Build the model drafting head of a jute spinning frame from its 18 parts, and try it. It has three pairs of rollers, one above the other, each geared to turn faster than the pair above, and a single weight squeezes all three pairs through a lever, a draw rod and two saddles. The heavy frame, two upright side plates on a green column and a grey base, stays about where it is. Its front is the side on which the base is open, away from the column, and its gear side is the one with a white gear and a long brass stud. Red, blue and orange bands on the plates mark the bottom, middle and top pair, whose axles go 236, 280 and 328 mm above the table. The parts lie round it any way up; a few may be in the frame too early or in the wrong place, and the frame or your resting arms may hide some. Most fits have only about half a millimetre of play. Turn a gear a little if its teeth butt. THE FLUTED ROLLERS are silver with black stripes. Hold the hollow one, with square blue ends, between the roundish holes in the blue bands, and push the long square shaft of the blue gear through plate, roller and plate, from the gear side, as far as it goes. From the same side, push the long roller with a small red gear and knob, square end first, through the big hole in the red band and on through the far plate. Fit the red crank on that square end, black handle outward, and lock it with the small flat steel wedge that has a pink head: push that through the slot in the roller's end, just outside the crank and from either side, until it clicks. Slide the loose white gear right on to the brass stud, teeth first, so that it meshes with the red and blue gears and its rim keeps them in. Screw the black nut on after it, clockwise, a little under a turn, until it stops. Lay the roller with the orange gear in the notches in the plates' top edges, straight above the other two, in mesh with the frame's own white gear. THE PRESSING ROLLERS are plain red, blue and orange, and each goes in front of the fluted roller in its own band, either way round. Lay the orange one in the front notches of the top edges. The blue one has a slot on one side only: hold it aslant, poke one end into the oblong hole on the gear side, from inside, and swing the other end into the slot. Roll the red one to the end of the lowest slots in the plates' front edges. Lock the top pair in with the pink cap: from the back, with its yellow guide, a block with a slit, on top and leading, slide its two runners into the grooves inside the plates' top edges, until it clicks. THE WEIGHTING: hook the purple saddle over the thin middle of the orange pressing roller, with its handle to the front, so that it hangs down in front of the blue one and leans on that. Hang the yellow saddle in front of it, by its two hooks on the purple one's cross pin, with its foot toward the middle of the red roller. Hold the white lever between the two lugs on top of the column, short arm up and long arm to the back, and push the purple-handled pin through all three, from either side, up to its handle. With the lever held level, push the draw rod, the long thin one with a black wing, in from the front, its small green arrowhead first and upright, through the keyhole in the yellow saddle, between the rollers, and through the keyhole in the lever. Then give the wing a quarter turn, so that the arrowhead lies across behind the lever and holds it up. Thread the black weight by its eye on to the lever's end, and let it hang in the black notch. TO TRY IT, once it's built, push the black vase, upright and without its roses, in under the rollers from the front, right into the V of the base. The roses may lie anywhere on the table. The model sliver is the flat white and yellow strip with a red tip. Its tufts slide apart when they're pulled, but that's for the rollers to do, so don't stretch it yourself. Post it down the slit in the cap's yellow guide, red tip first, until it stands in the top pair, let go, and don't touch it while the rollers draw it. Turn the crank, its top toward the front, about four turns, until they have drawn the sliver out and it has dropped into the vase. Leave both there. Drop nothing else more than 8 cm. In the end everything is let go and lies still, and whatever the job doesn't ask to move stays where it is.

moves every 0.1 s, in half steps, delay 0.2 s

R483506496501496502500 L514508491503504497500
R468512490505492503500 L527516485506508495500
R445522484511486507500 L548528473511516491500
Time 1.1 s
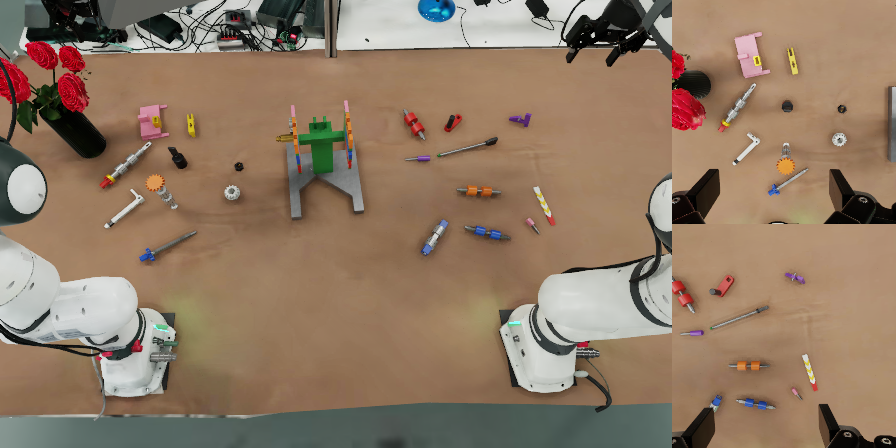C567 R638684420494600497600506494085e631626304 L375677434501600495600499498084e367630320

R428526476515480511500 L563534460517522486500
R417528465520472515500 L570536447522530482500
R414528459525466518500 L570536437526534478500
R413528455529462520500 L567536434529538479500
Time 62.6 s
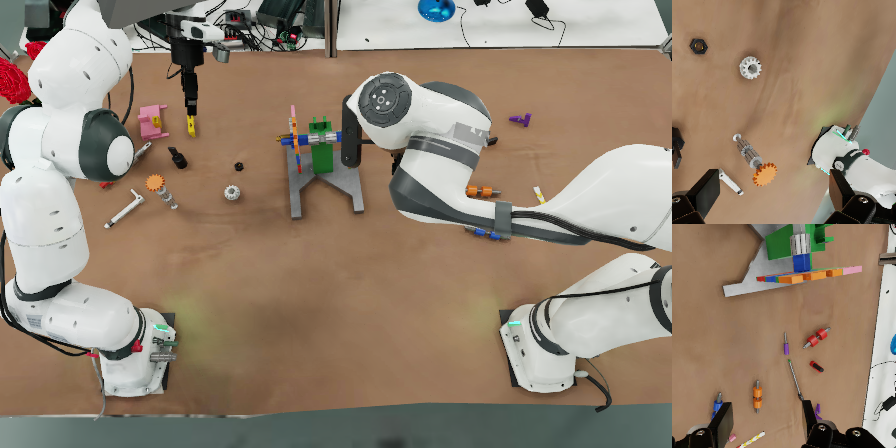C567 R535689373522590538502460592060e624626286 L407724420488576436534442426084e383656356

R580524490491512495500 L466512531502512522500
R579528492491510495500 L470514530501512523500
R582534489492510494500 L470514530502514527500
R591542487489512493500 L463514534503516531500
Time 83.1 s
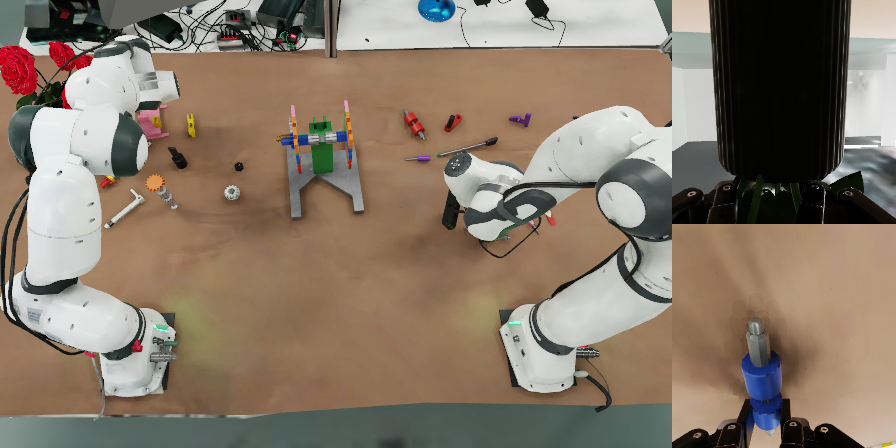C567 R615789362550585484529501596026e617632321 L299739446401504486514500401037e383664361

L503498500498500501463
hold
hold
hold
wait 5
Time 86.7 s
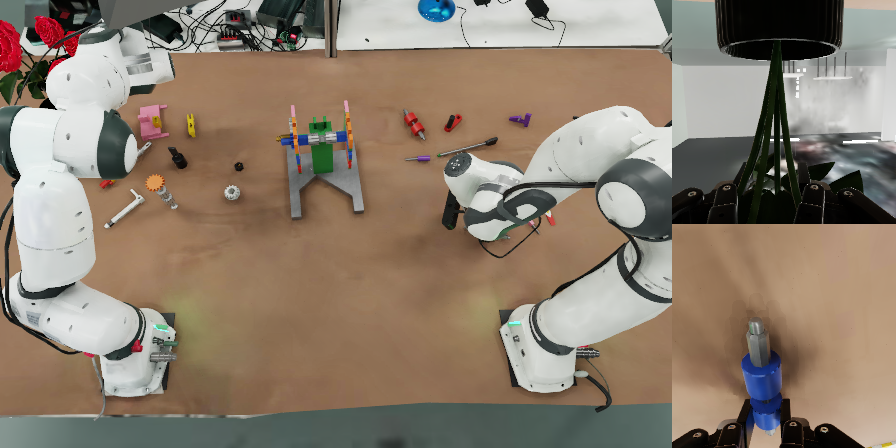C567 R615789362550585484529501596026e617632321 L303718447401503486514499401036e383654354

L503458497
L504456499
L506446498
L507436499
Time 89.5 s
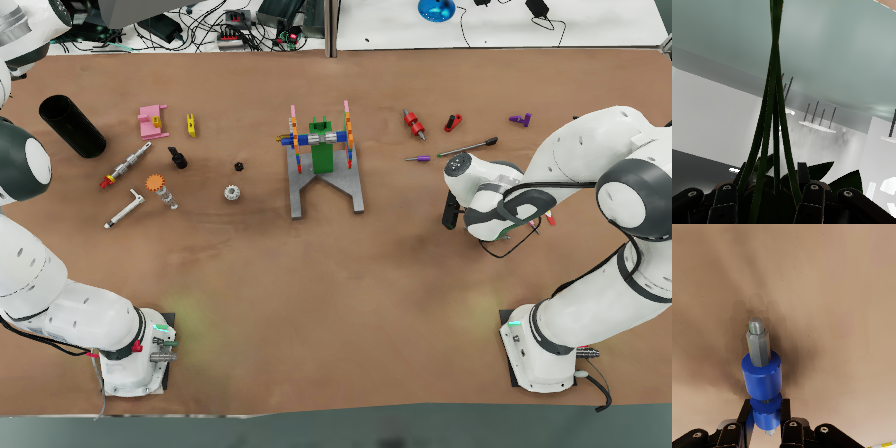C567 R615789362550585484529501596026e617632321 L267685428405528486524532408036e363633326

L448568453538488476490
L451570450539486475490
L457564455538486476490
L460564455536484478490
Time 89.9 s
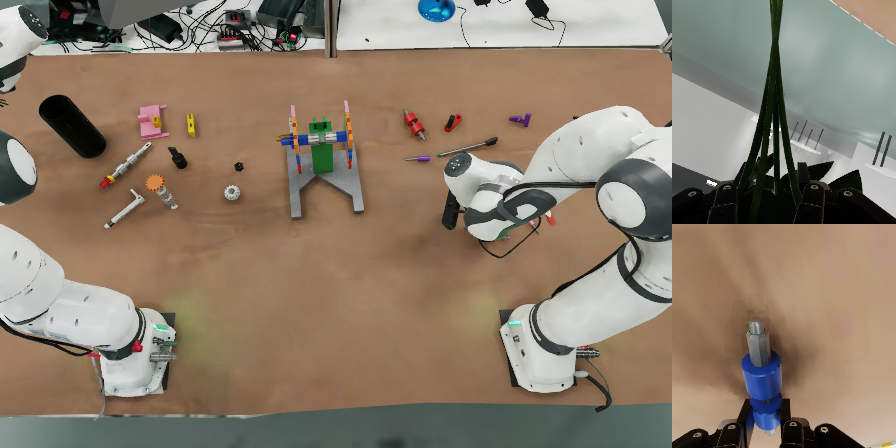C567 R615789362550585484529501596026e617632321 L258695420409538485531542415036e360631323

L459564454536484478490
L462564454536484481490
L462568451537482479490
L465570448539480478490
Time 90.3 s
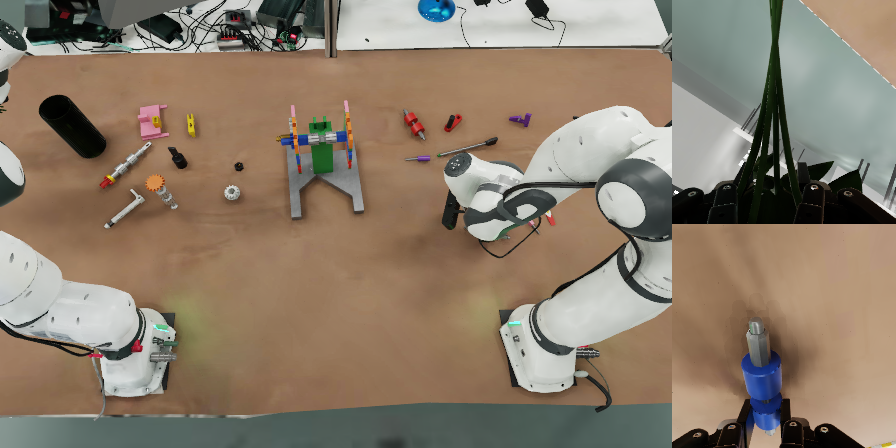C567 R615789362550585484529501596026e617632321 L252704412413547486540550423036e357630319

L470562455536482481490
L472562453539480481490
L473564452540478480490
L478554458536480481490
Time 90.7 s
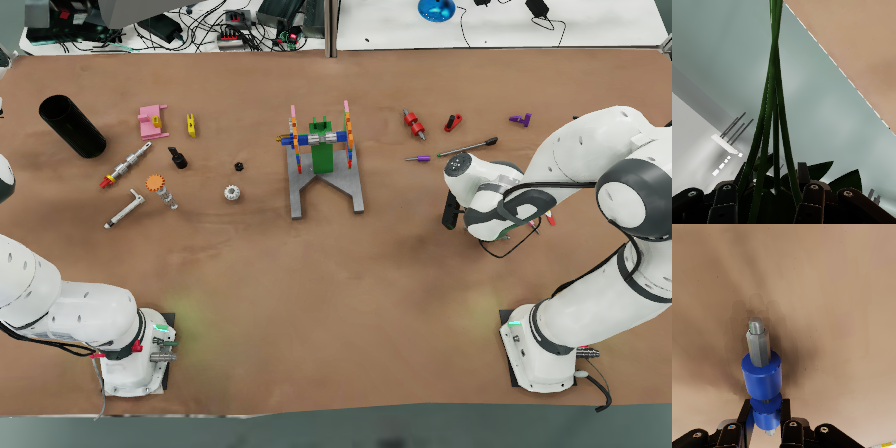C567 R615789362550585484529501596026e617632321 L247715404418555486549556434036e355630317

L480556457534478482490
L481558456536478483490
L483566452537476482490
L486548465530482486490
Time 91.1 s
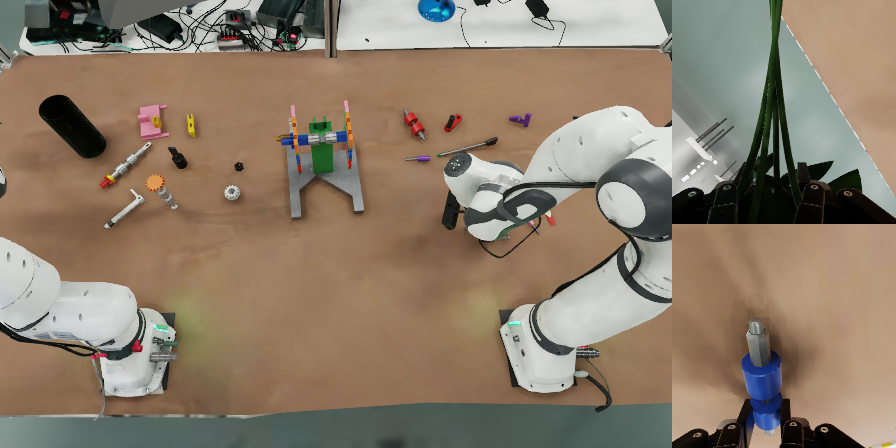C567 R615789362550585484529501596026e617632321 L245725396423563488558560446036e353630315

L486548462530480486490
L489550462533478486490
L490556459535476486490
L493564454537472485490
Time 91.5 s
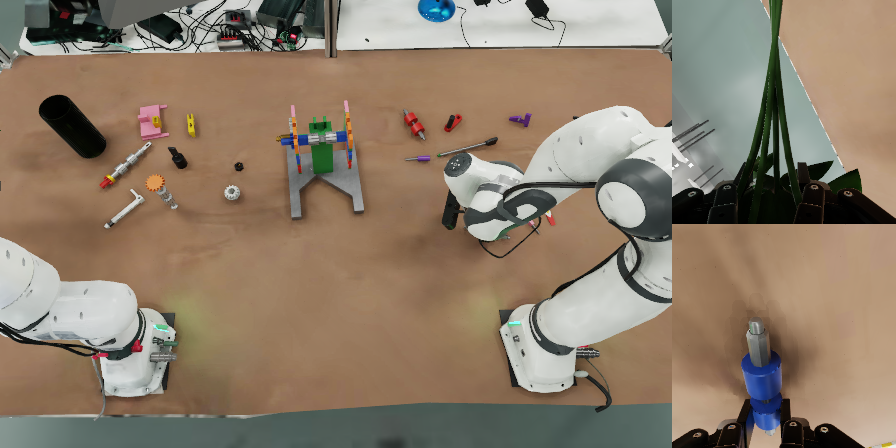C567 R615789362550585484529501596026e617632321 L244734389428569489566562456036e352630314

L493568451538470484490
L494560458535472486490
L496562461534472487490
L497566466534472487490
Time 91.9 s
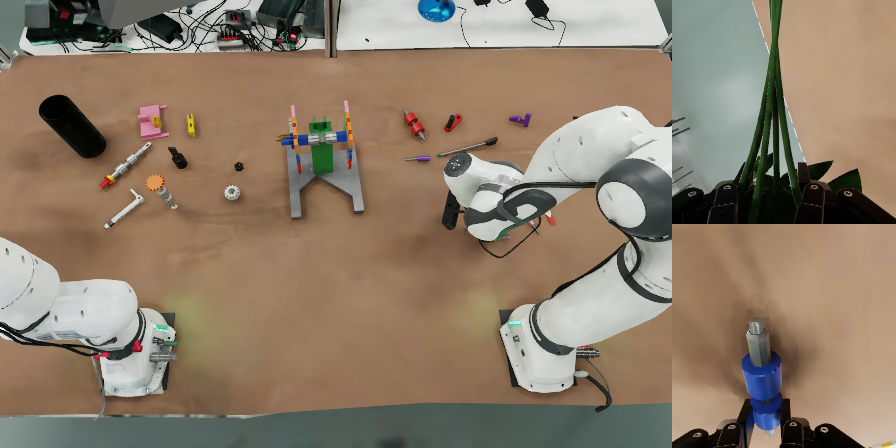C567 R615789362550585484529501596026e617632321 L246746382435576493574561473036e350630313

L497562471529474489490
L495570475526474491490
L493576480525476492490
L487568487522478495490
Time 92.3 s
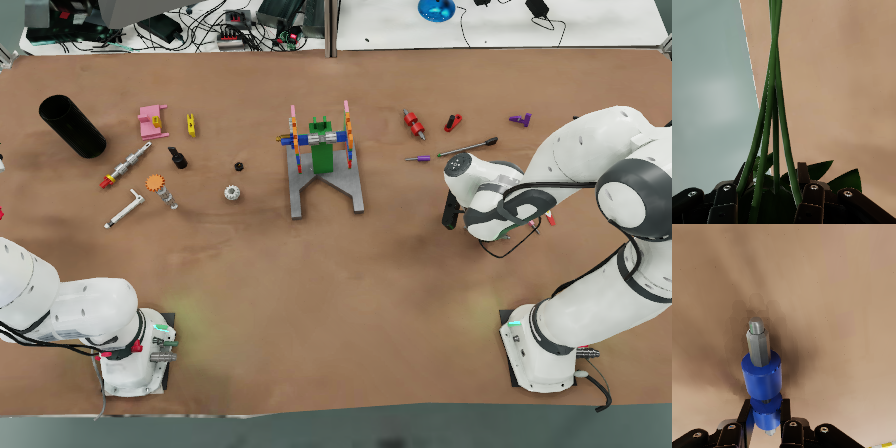C567 R615789362550585484529501596026e617632321 L250756376442581496581558488036e349630313

L479568494516484500490
L469560500510488502490
L465546505507490505490
L461540506505492503490
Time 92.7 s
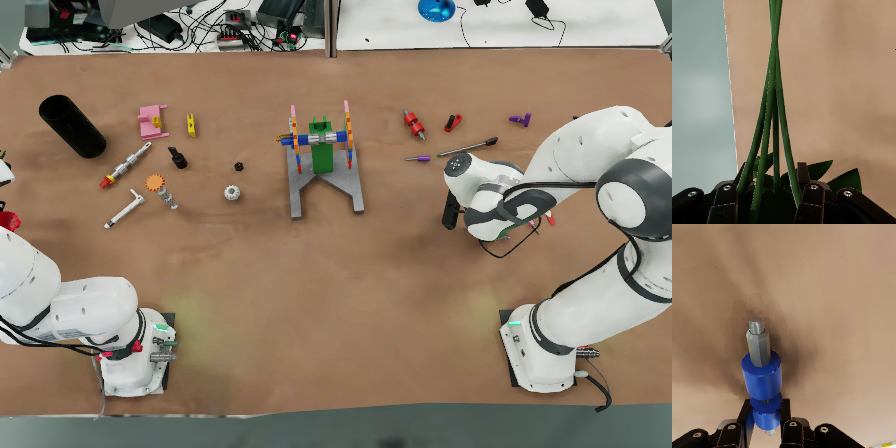C567 R615789362550585484529501596026e617632321 L253767373445583498583555497036e347632319

L456532510505494506490
L455526511507494505490
L454516510507494505490
L455514509507494505490
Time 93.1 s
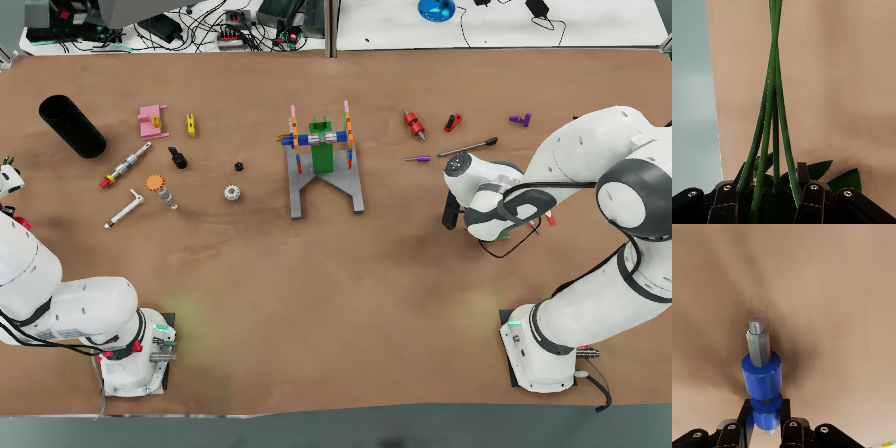C567 R615789362550585484529501596026e617632321 L254773373445584498584555497036e346635325

L455512509505494506490
L457512507505494506490
L458514509507494505490
L456516510507494505490
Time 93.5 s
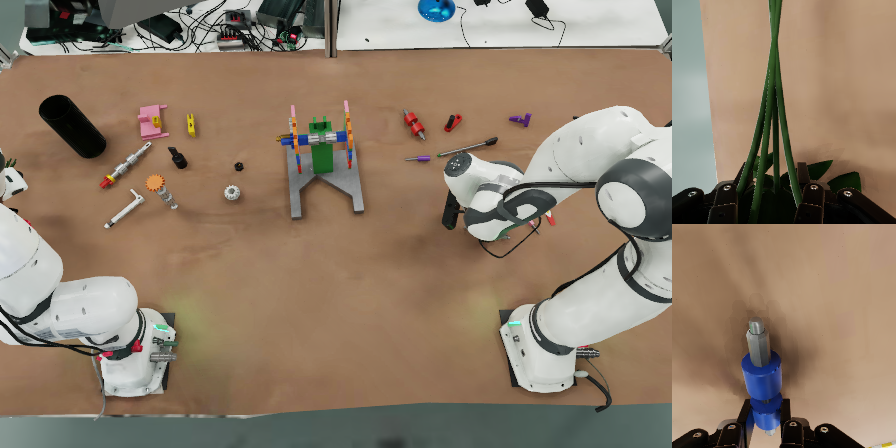C567 R615789362550585484529501596026e617632321 L254776373445584498584555497036e346636328

L456512510507494505490
L457506507505494506490
L458502509505494506490
L458498509507494505490
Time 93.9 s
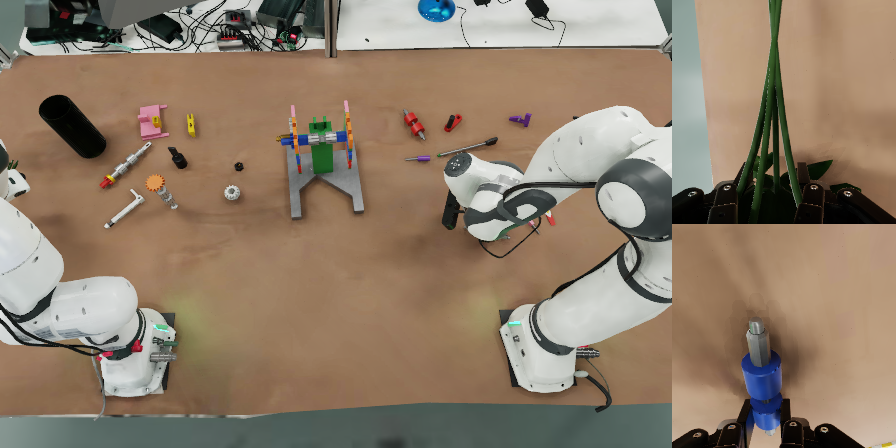C567 R615789362550585484529501596026e617632321 L254778373445583498583555497036e345638331

L459496510505494503490
L461496509505494503490
L461496509505494503490
L462496508505494503490
L462496508505494503490
L462496508505494503490
L462496508505494503490
L462496508505494503490
L464498507505494503490
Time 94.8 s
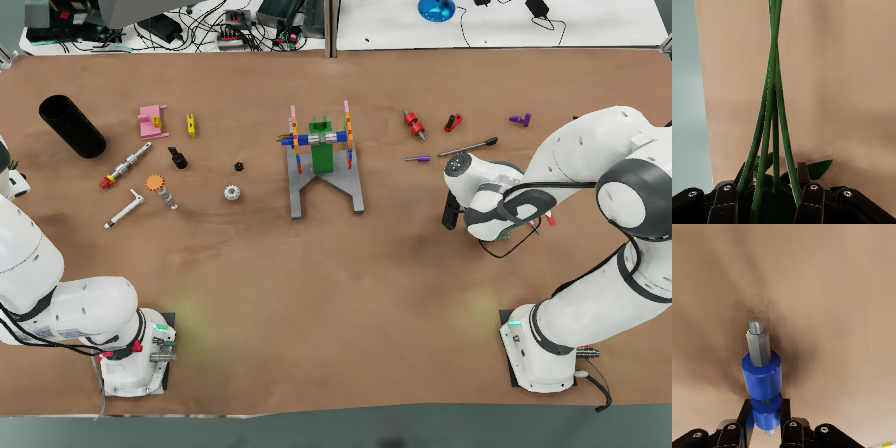C567 R615789362550585484529501596026e617632321 L253778373444583498583556498036e345638332

L475502505504494502490
L487504503
L495504504
L500502503
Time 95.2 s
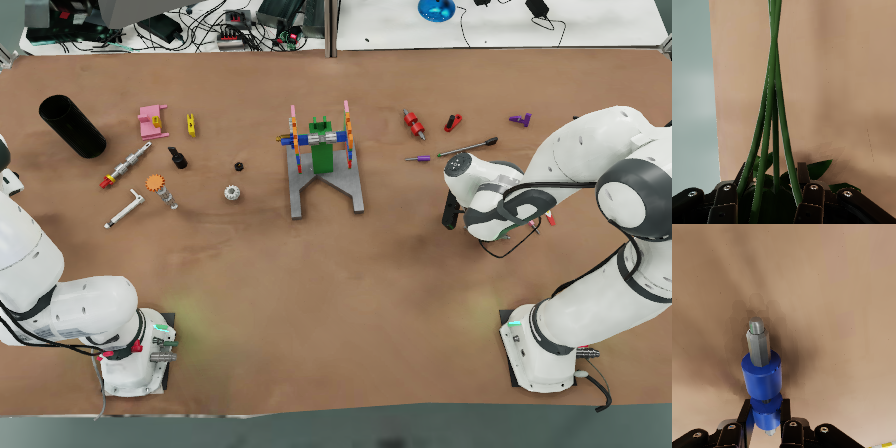C567 R615789362550585484529501596026e617632321 L249778374443582498582557500036e344639333

hold
hold
hold
hold
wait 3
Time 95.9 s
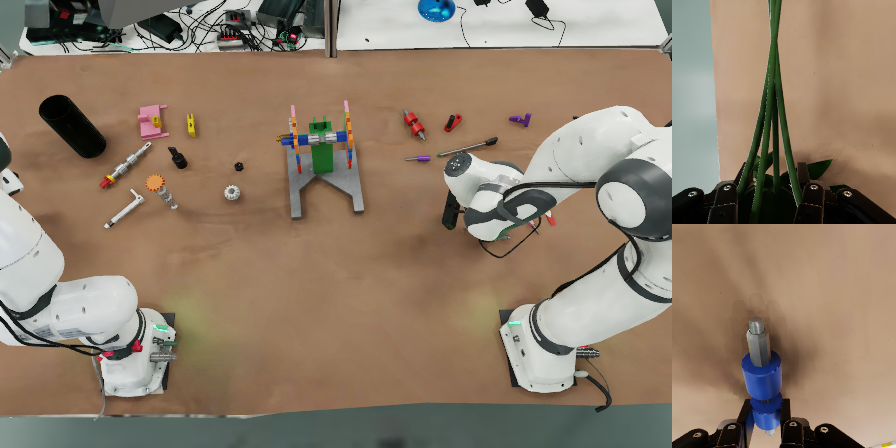C567 R615789362550585484529501596026e617632321 L249778374443582498582557501036e344640334

hold
hold
L501516502
L501528502
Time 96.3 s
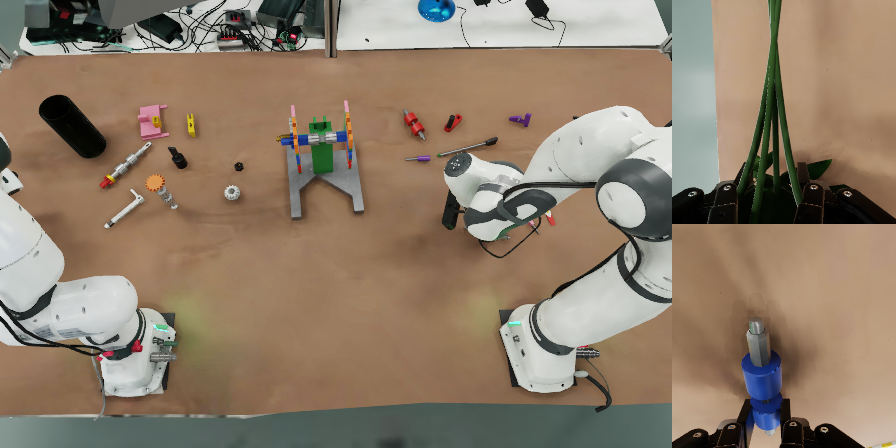C567 R615789362550585484529501596026e617632321 L249778374444583499583556502036e344640334

L501530502
L498532501
L496526501
L494522502
L496520501
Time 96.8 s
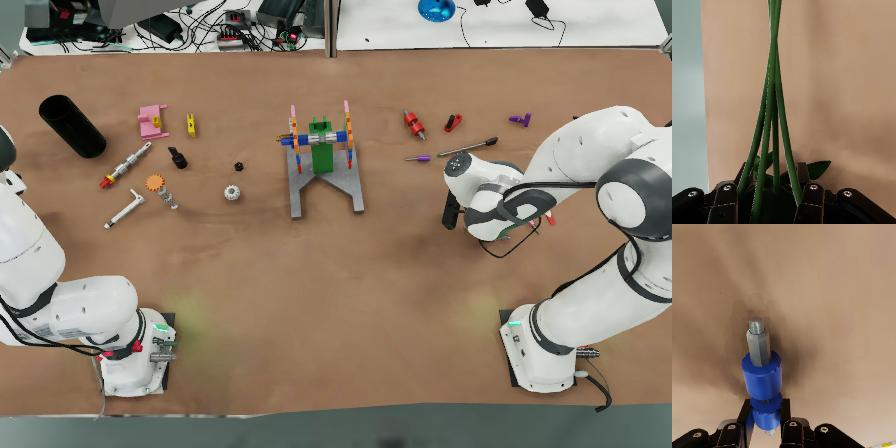C567 R615789362550585484529501596026e617632321 L249782374444583498583556503036e343642337

L499524498
L499530498
L499534498
L499534498
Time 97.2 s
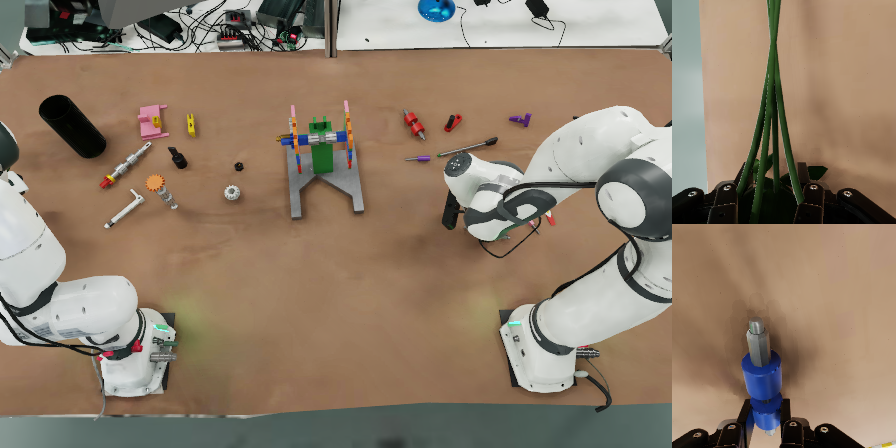C567 R615789362550585484529501596026e617632321 L249783375444583499583556503036e343643339

L497534497
L497534497
L497534497
L497534497
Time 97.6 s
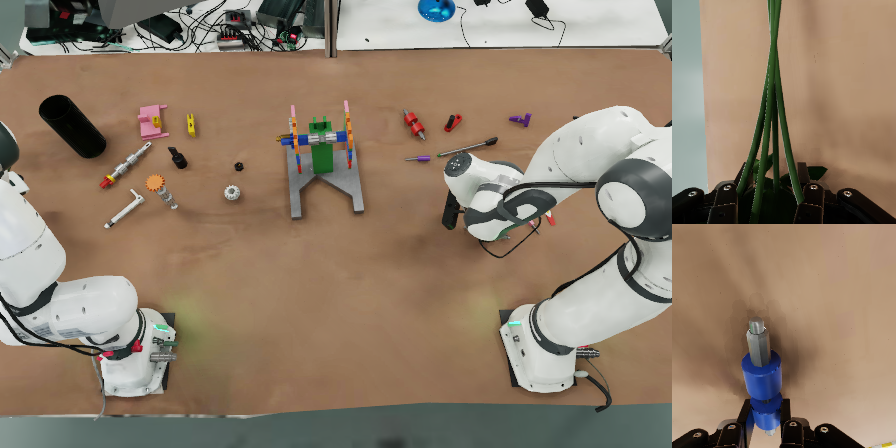C567 R615789362550585484529501596026e617632321 L249783375443582499582557503036e343643339

L497534497
L497534497
L497534497
L497534497
L497534497
L497534497
L497534497
L497534497
L497534497497502500529
L497534497497502500529
L497534497497502500529
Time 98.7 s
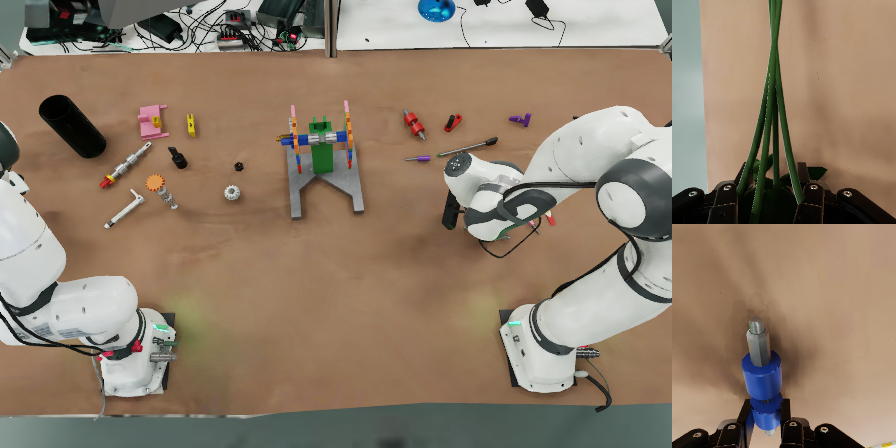C567 R615789362550585484529501596026e617632321 L249783375443582499582557503036e343644340

L495532494496504501522
L493520495496504501511
L496506498
L496498498
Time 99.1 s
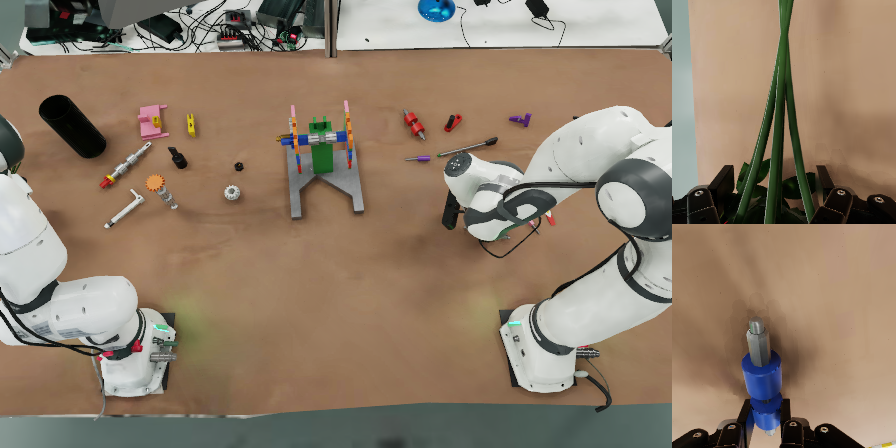C567 R615789362550585484529501596026e617632321 L249787375444583498583556503065e342646342

L499496496
L499498496
L501498494
L501498494
L501498494
L501498494
L501498494
L501498494
L499498496
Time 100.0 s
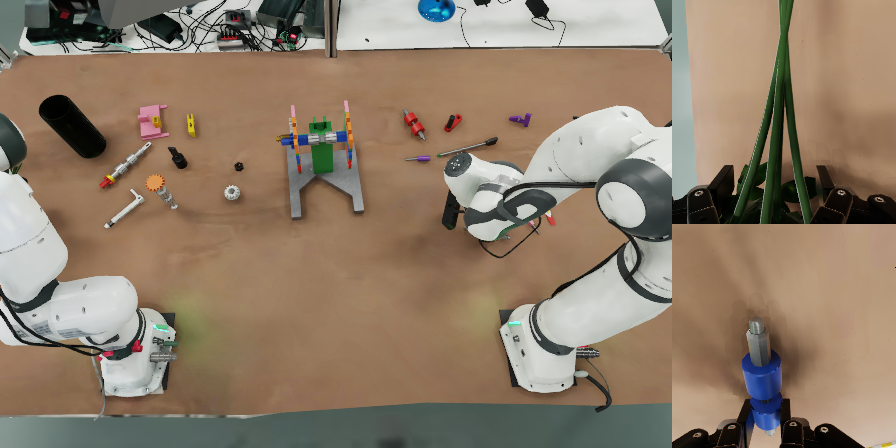C567 R615789362550585484529501596026e617632321 L249788375444583498583556502065e342647343

L499496496
L499496498
hold
hold
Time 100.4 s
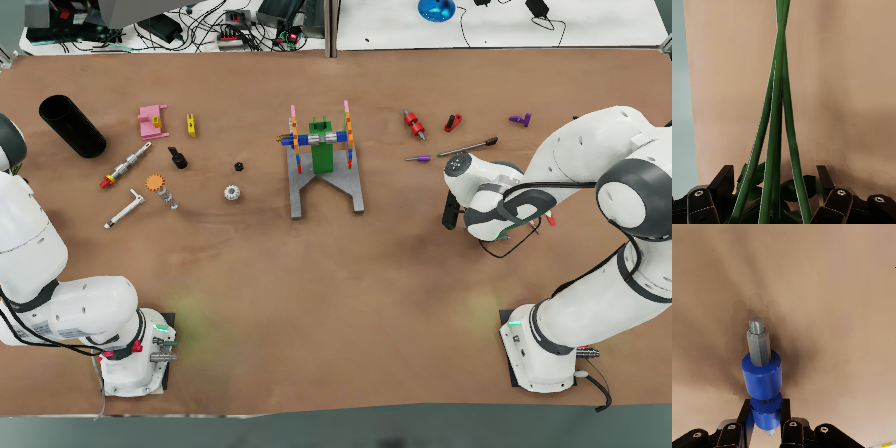C567 R615789362550585484529501596026e617631320 L249787374444582498582557501065e342646343

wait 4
R500488500 L508488504
R500474500 L515478508
R502458499 L521468513
R502446496 L530458517
R499430493497498497490 L536456515
R494418489499494493490 L543456511
R480408485502492490490 L543460508
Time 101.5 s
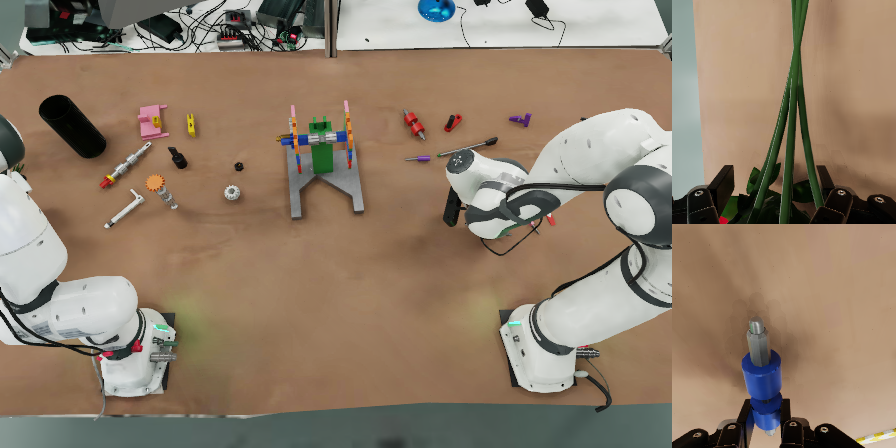C567 R615784363550586486529499596026e618630315 L249783378443582500582557501065e343644340

R467404483504488486490 L541464505
R463410481504488486490 L535468505
R452416480506488485490 L532472504
R445420481509488482490 L529474504
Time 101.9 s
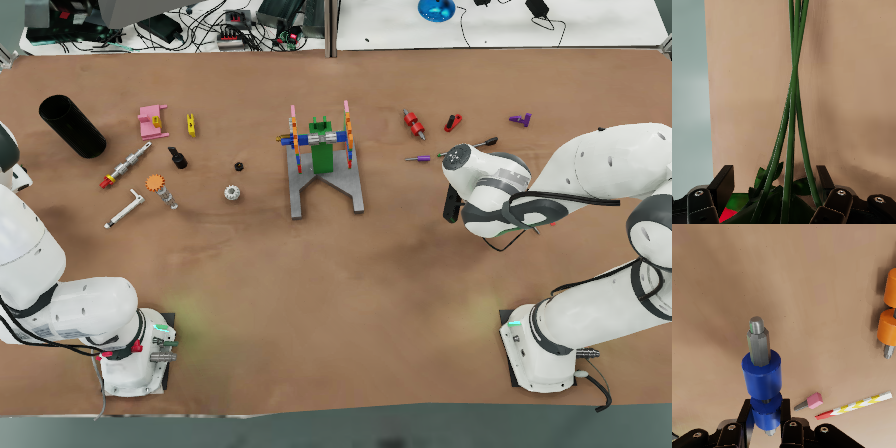C567 R612772363555583491524494597026e621627304 L252778380442582501582558501065e345640336

R436420483512490483490 L531474506
R447440489510494487490 L530480501
R440444490510496487490 L530480501
R434444490511496485490 L530478501
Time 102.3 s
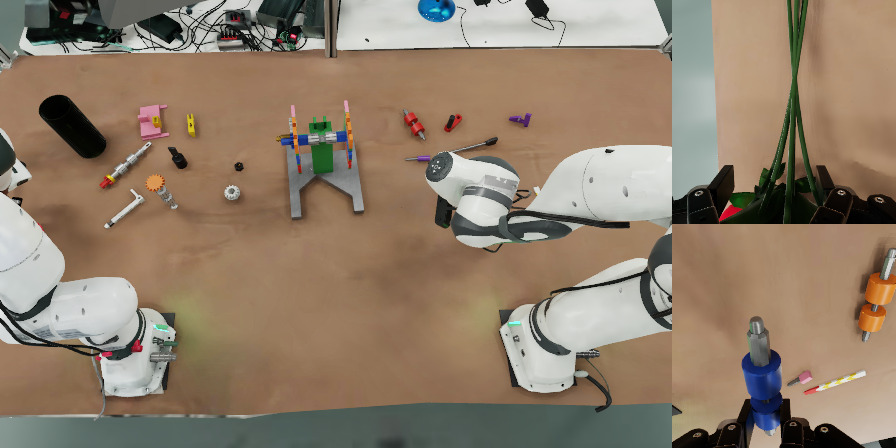C567 R605761360562579501515487598026e622626296 L253775382442582501582558501065e346638333

R422438487513496484490 L529476504
R433452488511496488490 L528480503
R427454488513496487490 L531476503
R424456487514496486490 L534474506496498495500
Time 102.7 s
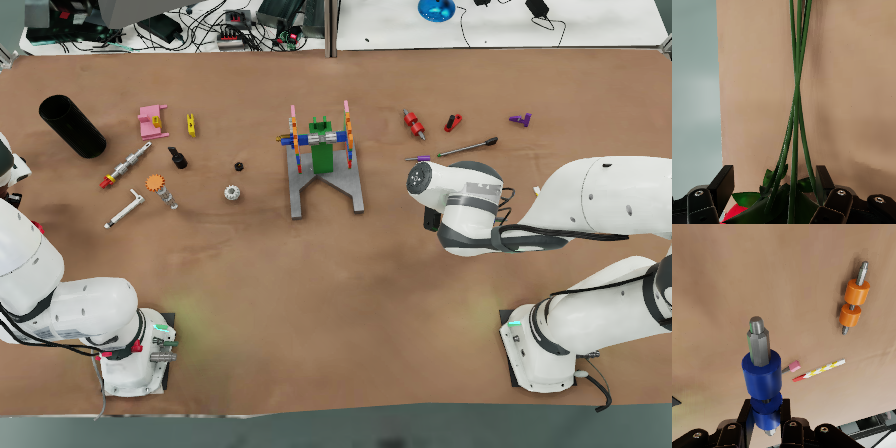C567 R596753359566574509510479597026e621626293 L254772384442581501581558501065e347637330

R414452488518496485490 L535470507496498495500
R401454491520494483490 L540460514496498495500
R396456493523492484490 L542452517495498497500
R395460499523492484490 L545448520495498497500
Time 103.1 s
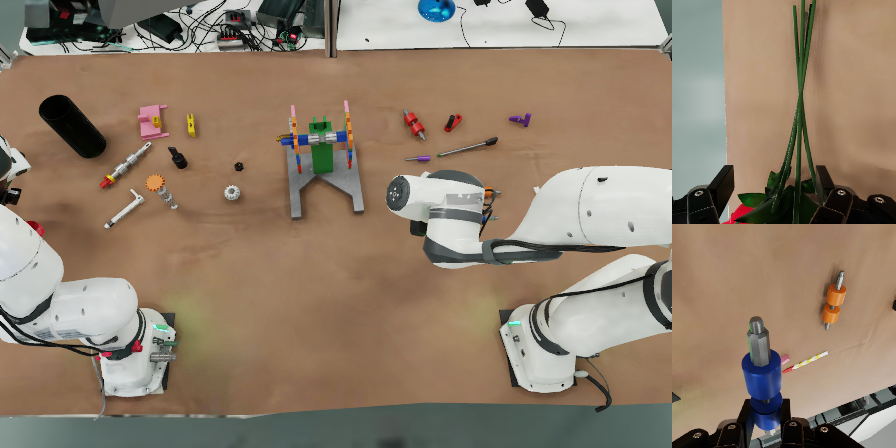C567 R587746357569570519506469595026e619626292 L255769386442581501581558502065e348635327

R395466502524492485490 L559450524494504489485
R393468503524494485490 L572458524492512484485
R393470503525494487490 L579464523489516478485
R389472504527496488490 L593476519487520475500
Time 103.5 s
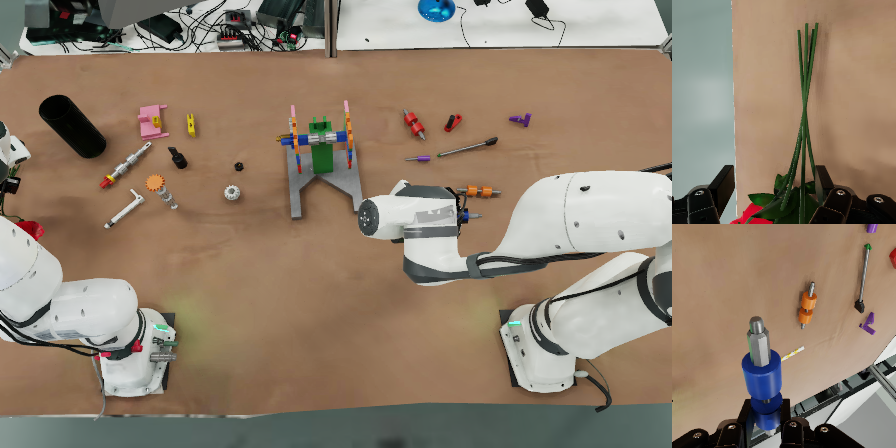C567 R574739355572562532498456590026e614627296 L259761392443582501582557499051e350633323

R386474504529496489490 L608486517485522473500
R390478503528496490490 L612494516487524475500
R388482502529496491490 L615502513487524472500
R386484504529498494490 L615506511487524472500
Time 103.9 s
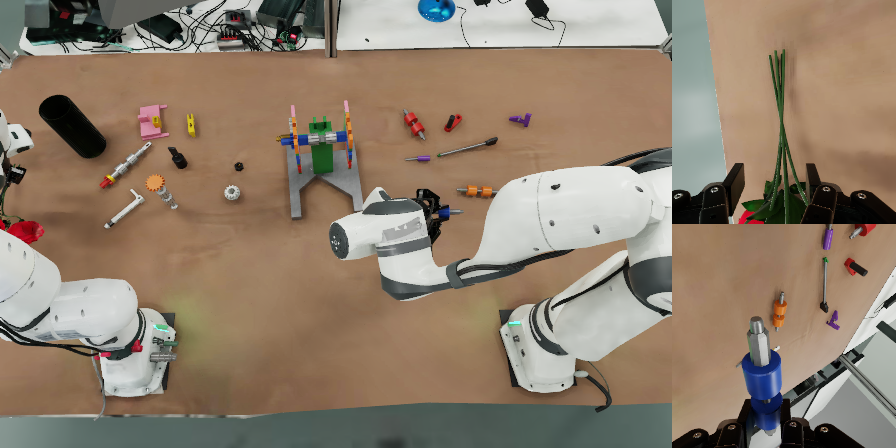C567 R561732355572553544493443582026e606630301 L270758397451587503586549488050e352631318

R390484506529498494490 L609508509487524472500
R389486507529500497490 L610510507487526472500
R390486508531500497490 L614512509487526472500
R396490509530500498490 L610514507487524475500
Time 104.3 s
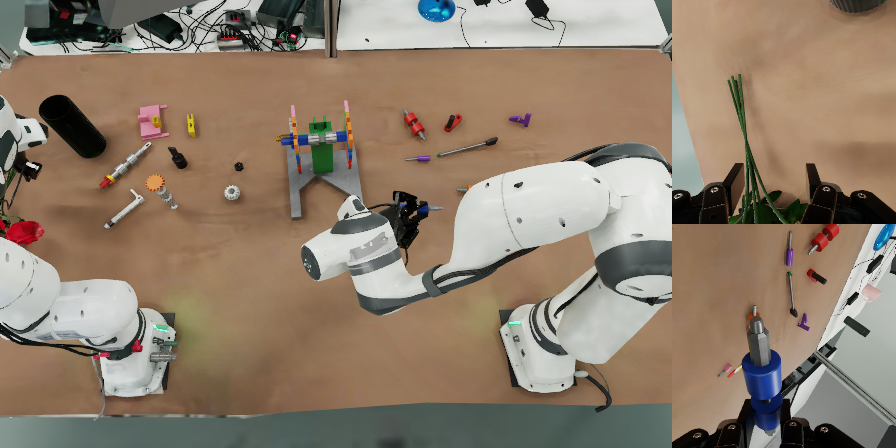C567 R547728356571544554489431571026e596634307 L283759401462592505589538475050e354630316

R395494512528502500490 L609516506487524475500
R395496517530504501490 L607518507488524473500
R393496521530504501490 L609518506488524473500
R418502517521506501490 L585514499489518478500
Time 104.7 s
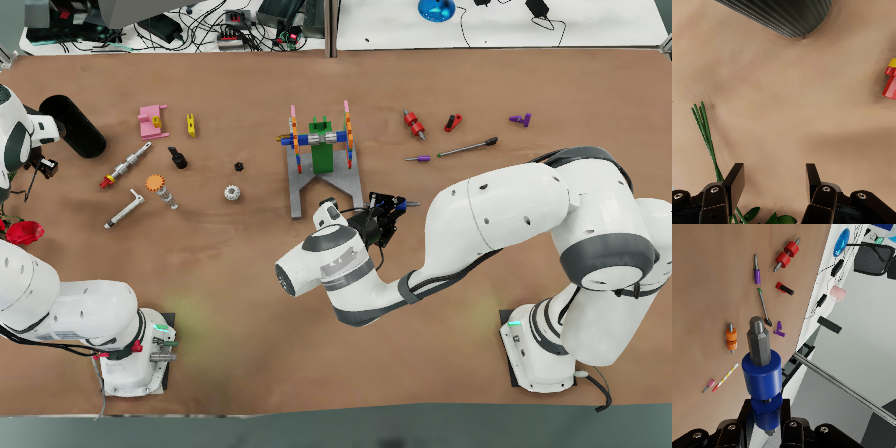C567 R533724357569536563489420559026e586641310 L295761404472596505588528463050e355629316

R417506519523506502490 L588518500489518478500
R415506526527506504490 L593524503490522475500
R409502531531506506490 L602530506488524473500
R408506540532508507490 L602540506487526472500
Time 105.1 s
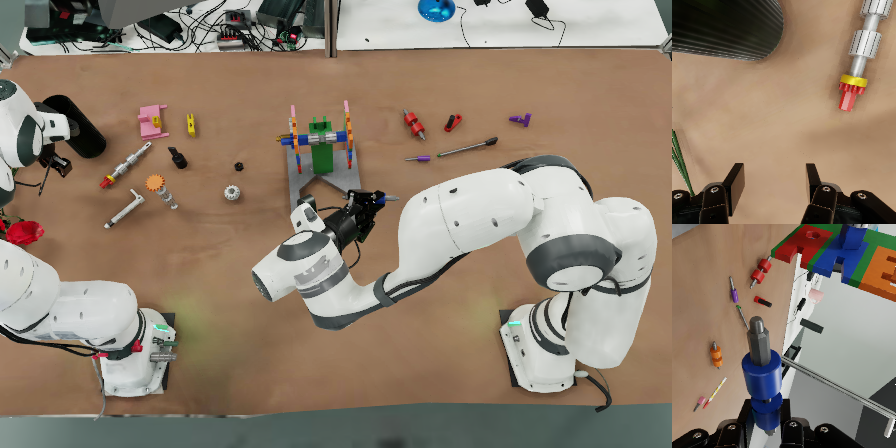C567 R522721361568530567491413548026e577648311 L305763406480598504586519454050e357630317

R412512547533508509490 L593546506485526473500
R425516547530510508490 L578548506487524475500
R440522547525510505490 L558548504489518481500
R455524546518510503490 L539544504490512485500
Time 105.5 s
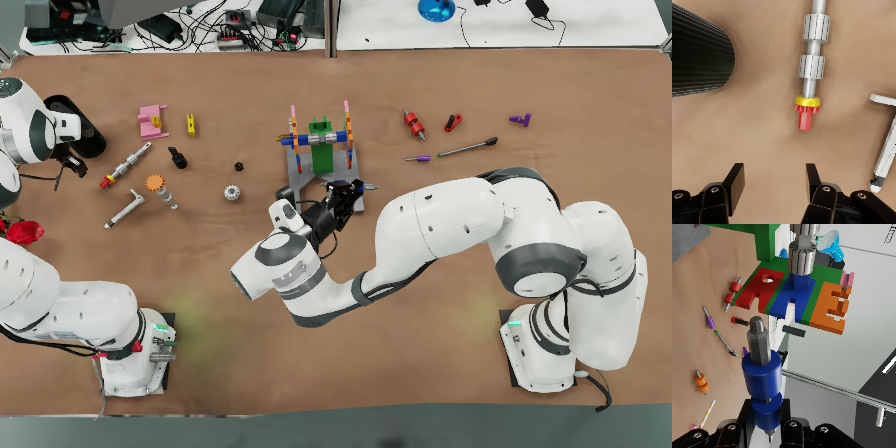C567 R510718367566522572496406533026e569656311 L316767407491600502582508443050e358630319

R465524539514508501490 L531540503493508488500
R473522533511508501490 L527536504493506488500
R479522522508508501490 L525528505494506489500
R484522518507506499490 L524520506497504490500
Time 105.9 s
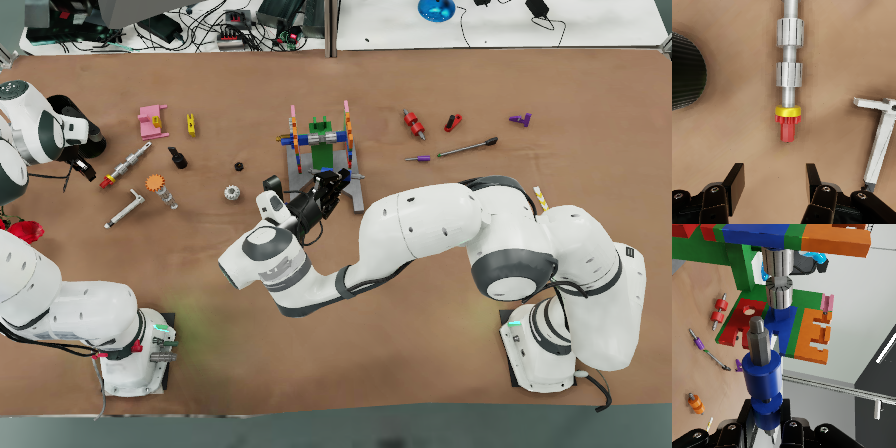C567 R504718374566518573499403526026e564662311 L319772407495600499579504439050e358631323

R487522516506506498490 L522516505498504491500
R488524517505506496490 L521512503498502491500
R490524519503506497490 L521512503498502491500
R491524520503506497490 L521510503498502491500
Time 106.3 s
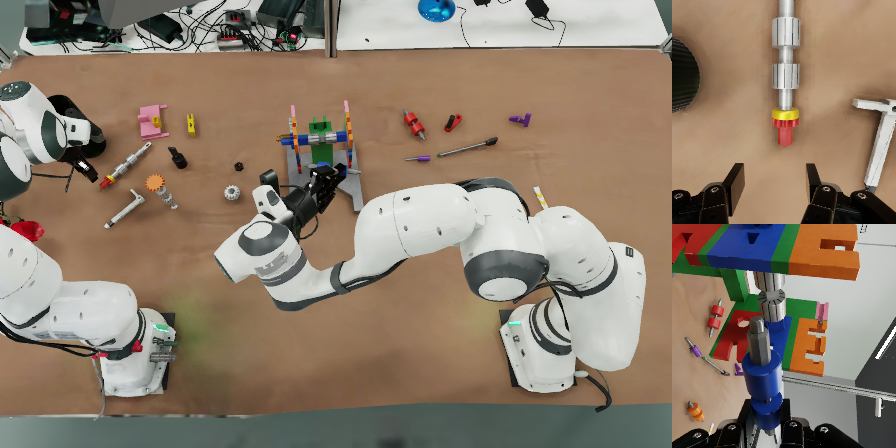C567 R503718377567518572501403523026e563665312 L319773408495600498579503438050e358632324

R491524520503504497490 L521510503498502491500
R492526515502504496490 L521512503498502491500
R491526510 L521512503498502491500
R491528508 L521512503498502491500
